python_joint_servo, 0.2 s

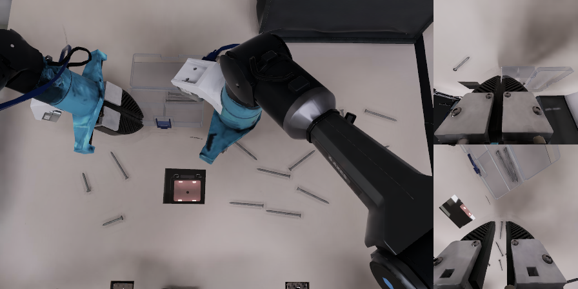R joints 33 113 -87 5 64 -25, 324 -42 43, 1 11 -99, 84 -54 -5, 21. L joints -6 112 -73 -38 60 -72, 349 123 27, -3 -52 -85, 100 -4 -1, 2. Camera 119 -29 692, 27 1 -96, 0 -100 -1
right.servo_j([0.579, 1.977, -1.516, 0.088, 1.118, -0.429])
right.gripper.move(0.021)
left.servo_j([-0.098, 1.963, -1.266, -0.656, 1.044, -1.251])
left.gripper.move(0.002)

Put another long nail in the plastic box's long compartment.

right.servo_j([0.589, 1.953, -1.491, 0.039, 1.161, -0.324])
left.gripper.move(0.000)
